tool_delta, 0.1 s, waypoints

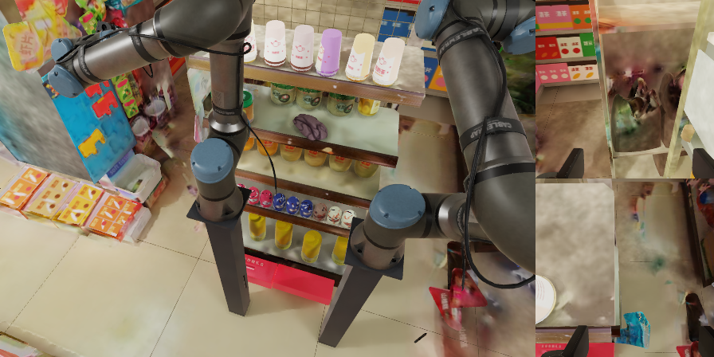R 496 459 795, 16 88 45, 95 -3 -30, 88. L -434 610 1059, 37 47 80, 91 1 -42, 88. Camera 1732, 0 77 64, 100 0 0

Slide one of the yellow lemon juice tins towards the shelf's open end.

L414498532507535503500
